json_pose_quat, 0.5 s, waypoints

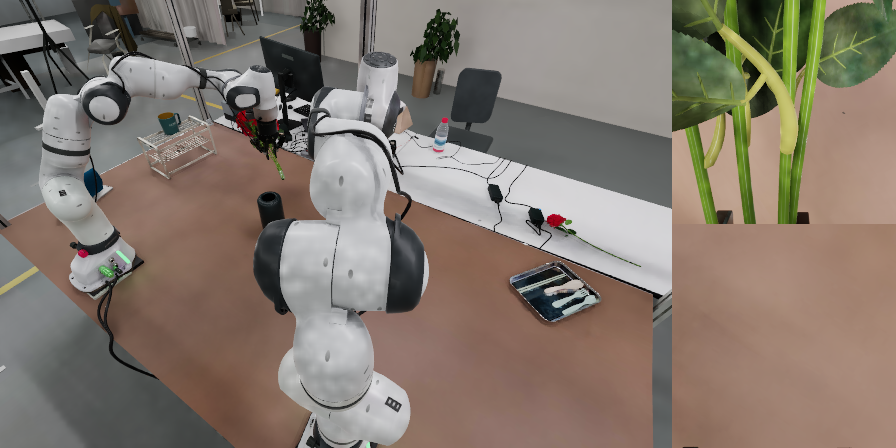R 545 -261 451, 29 18 -94, 52 -85 0, 60. L 632 244 260, 2 6 -100, 87 -49 -1, 28. Camera -192 -650 1000, 59 41 -69, 56 -83 -1
{"right": {"position": [0.545, -0.261, 0.451], "rotation": [0.046, -0.948, -0.267, -0.166], "gripper": 0.060}, "left": {"position": [0.632, 0.244, 0.260], "rotation": [0.019, -0.862, -0.505, -0.025], "gripper": 0.028}}

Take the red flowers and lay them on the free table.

{"right": {"position": [0.534, -0.121, 0.446], "rotation": [0.113, -0.870, -0.421, -0.232]}, "left": {"position": [0.609, 0.148, 0.305], "rotation": [0.002, -0.835, -0.551, 0.000], "gripper": 0.000}}
